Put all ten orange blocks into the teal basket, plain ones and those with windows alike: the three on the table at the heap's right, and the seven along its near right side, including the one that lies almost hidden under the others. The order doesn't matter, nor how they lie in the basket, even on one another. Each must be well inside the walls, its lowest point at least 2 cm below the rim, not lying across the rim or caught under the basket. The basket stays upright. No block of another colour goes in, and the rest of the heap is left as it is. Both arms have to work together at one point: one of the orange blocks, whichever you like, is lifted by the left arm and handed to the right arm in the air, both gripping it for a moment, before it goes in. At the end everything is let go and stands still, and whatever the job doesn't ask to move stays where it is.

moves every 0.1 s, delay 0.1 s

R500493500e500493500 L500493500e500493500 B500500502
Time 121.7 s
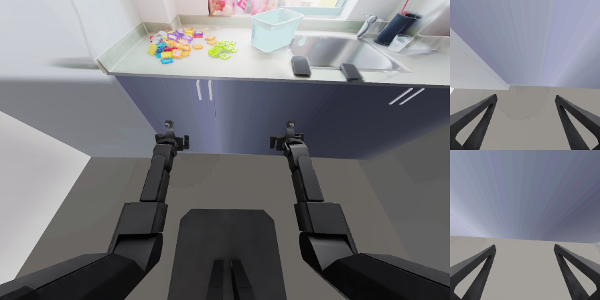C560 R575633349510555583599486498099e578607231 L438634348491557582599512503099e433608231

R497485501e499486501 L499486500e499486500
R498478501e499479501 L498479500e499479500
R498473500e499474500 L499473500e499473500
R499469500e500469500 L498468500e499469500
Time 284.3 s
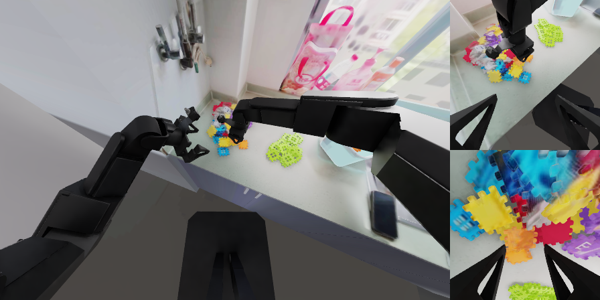C559 R516624345501600502539498592065e578542309 L480589316563570533546501411099e400584247

R500507493
R500507493
R500507493
R501507493
R500506495
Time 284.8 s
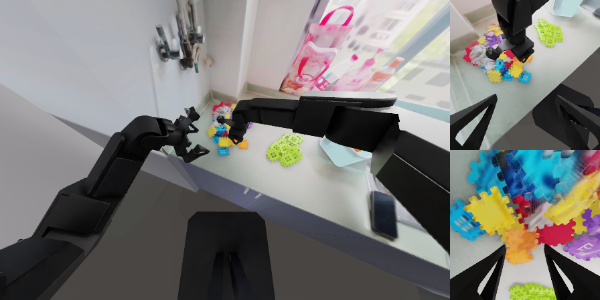C559 R516625344501600501539499592065e577542309 L480589316563570533546501411099e400584247

R500503497
R501503497
R500503497
R500503497
R501503497
R501503497
R500503497
R500503497
R500503497
R500503497
R500499496
R499496495
R498496496
R498496496
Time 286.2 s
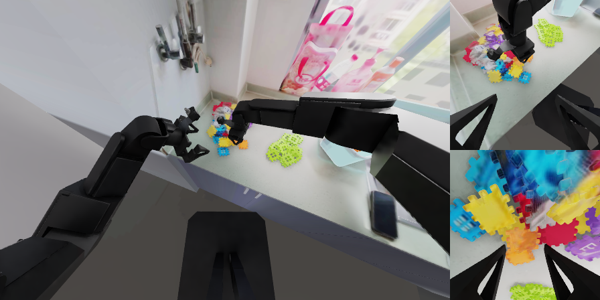C559 R516625343502600501539499592065e577542309 L480589316563570533546501411099e400584247

R499499497
R499501497
R499502497
R499503497
R500502499
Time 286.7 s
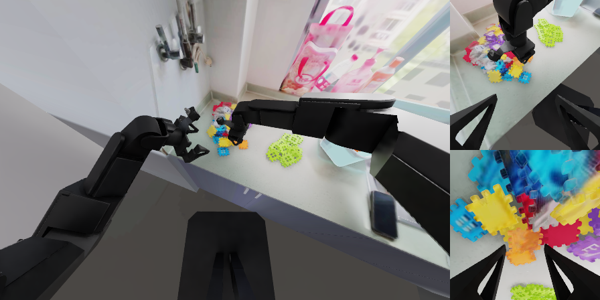C559 R516625343501600500539499592065e577542309 L480589316563570533546501411099e400584247

R499501499e498495502
Re498495502
hold
R500498501
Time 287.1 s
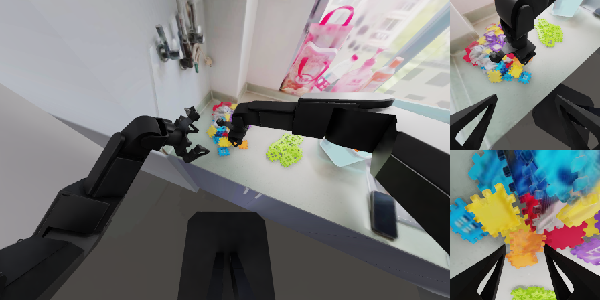C559 R515626342501600500538499592065e577542309 L480589316563570533546501411099e400584247

R500498501
R500498501
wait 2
R501499500500501500495
R501499501500501500495
R501500501500500500490
R501501501500500500490
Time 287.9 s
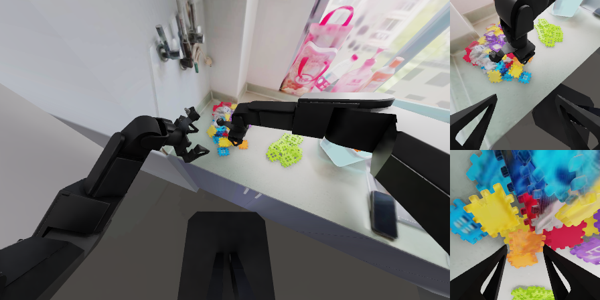C559 R515626342501600500539499592059e577542309 L480589316563570533546501411099e400584247

R501501501500500500490
R502500503501501500493
R503500504501502500490
R503500504501501500490
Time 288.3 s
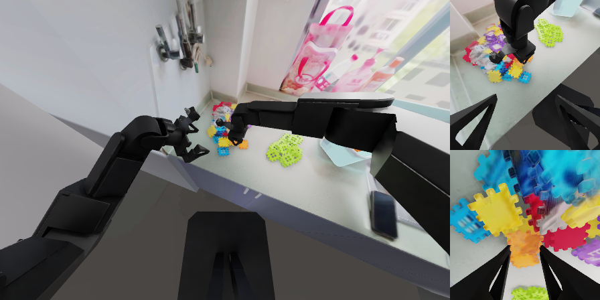C559 R515626341501600499537500593047e577542309 L480589316563570533546501411099e400584247

R503500504501501499490
R503500504501501499495
R503500504501501500495
R503500503501501500495
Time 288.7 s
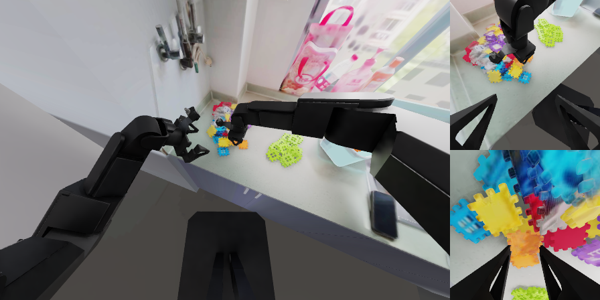C559 R515626341501600499538500593047e577542309 L480589316563570533546501411099e400584247

R503500503501501499505
R503500503
R503500504
R503500503
R503500503
R503500503
R503500503
R503500503
R503500503
R503500503501501500514
R503500503501501500507
R504499500
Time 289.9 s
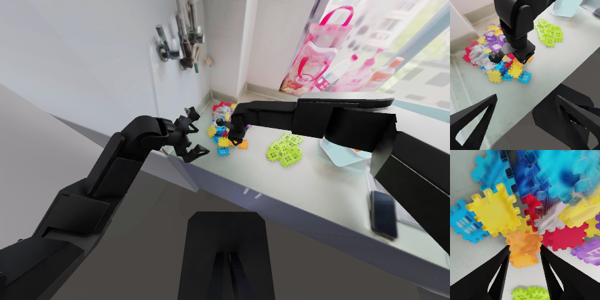C559 R515626342501600500538499592053e577542309 L480589316563570533546501411099e400584247

R505499496
R503501496
R503503496
R503503496499500500495
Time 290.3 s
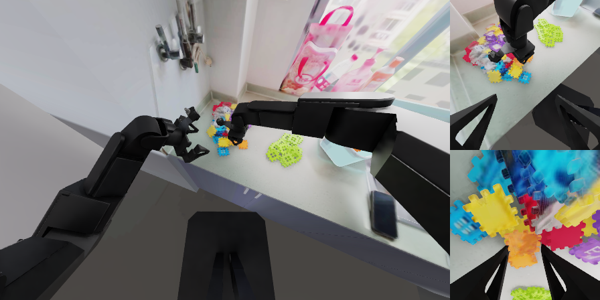C559 R515626343501600501539499592054e577542309 L480589316563570533546501411099e400584247

R504503496499500500495
R503503496499500500490
R504503497499500500490
R503502497499500500490
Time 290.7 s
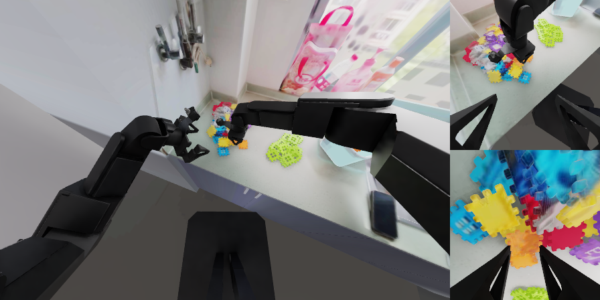C559 R515626342501600501538499592047e577542309 L480589316563570533546501411099e400584247

R504502497500500500495
R504502497500500500495
R503502497499500500495
R503502497499500499505
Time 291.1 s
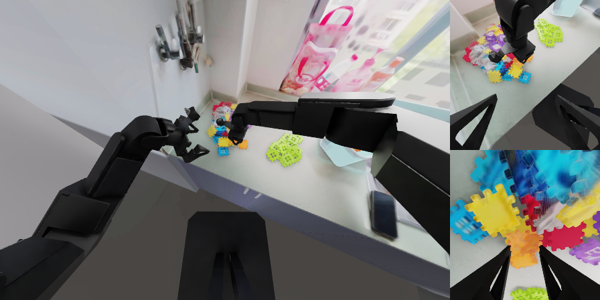C559 R515626342500600501538499592047e577542309 L480589316563570533546501411099e400584247

R503502498
R503502498
R503502498
R502502498
R502502498
R502502498
R502502498
R502502498
R502502498
R502502498
R502500498
R502499499
R503497499
R503496499
R505494499
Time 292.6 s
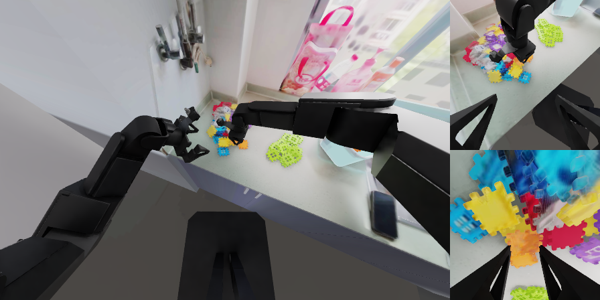C559 R517626342502600501538499592047e578542309 L480589316563570533546501411099e400584247

R504493499
R500493500
R495493501
R492493501
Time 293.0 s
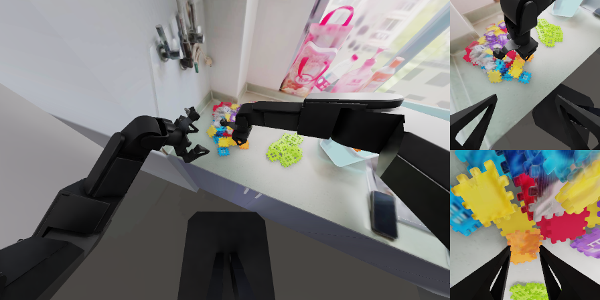C559 R520626341503600500539499592047e580542308 L480589316563570533546501411099e400584247

R492493501
R492493500
R492493501
R493494501
R495495502
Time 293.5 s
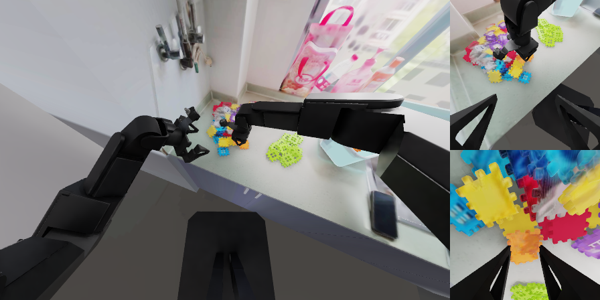C559 R519626341502600500539499592047e580542309 L480589316563570533546501411099e400584247

R496496501
R496497501
R497497501
R497497501
R497497501
R497498502
R498498502
R500498502
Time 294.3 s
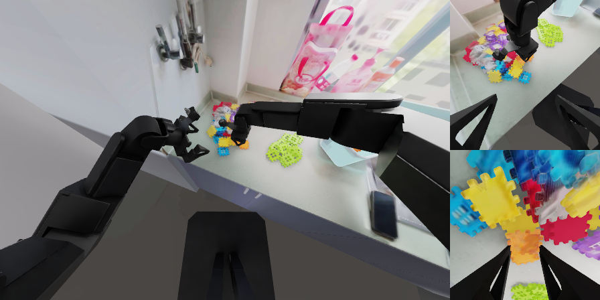C559 R518626341502600500538499592047e580542309 L480589316563570533546501411099e400584247

R502498502
R502499502
R502499501
R502499501
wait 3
R502493502
R502486504
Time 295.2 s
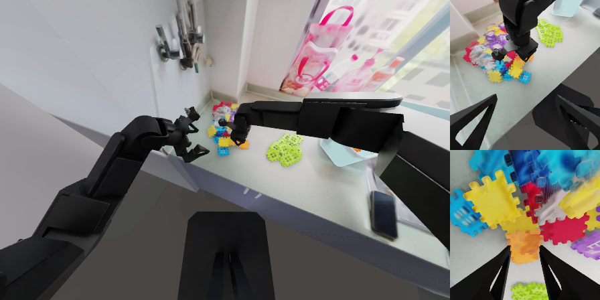C559 R518625341502600500538499592047e580541309 L480589316563570533546501411099e400584247

R503478506
R504474506
R511468505501502501500
R517465503502503502500
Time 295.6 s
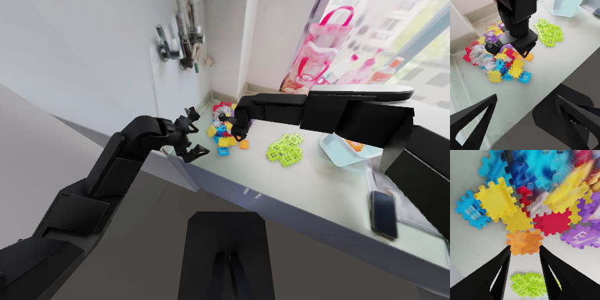C559 R519616343502600500539500592047e584536309 L480589316563570533546501411099e400584247

R534470500503506503500
R547478498503509504500e549480483
R556485494503510504500e553482477
R558486495504509502500
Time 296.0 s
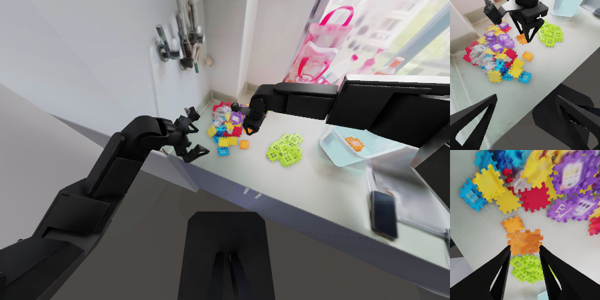C559 R535606344497600505550497587047e599530303 L480589316563570533546501411099e401584247

R554488492504509502500
R553488493504509503500
R553486494504509504500
R555484496504510503500
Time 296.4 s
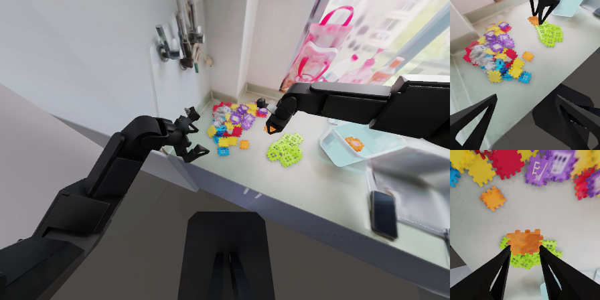C559 R554603341495599509560496580047e614525293 L480589316563570533546501411099e401584247

R554485496504510503500
R552484496504510504500
R554485497504510504500e531494459
R556485497505511503500e528495459
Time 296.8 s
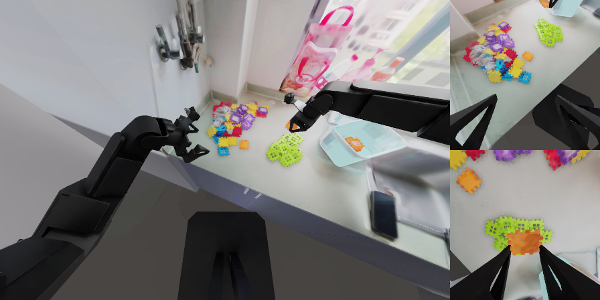C559 R578595340492598517571494570047e629520277 L480589316563570533546501411099e401584247

R557490497504512503500
R560499491502511502500
R561499494502513503500
R565497495502514503500
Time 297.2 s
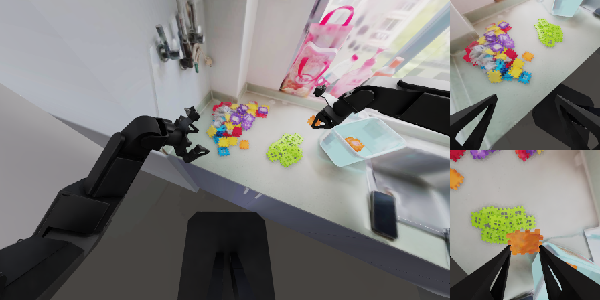C559 R597591339489596525580494560047e637517264 L480589316563570533546501411099e401584247

R566499496503513502500
R567500495503513502500
R567501493502514502500
R568501493502514502500e507500478
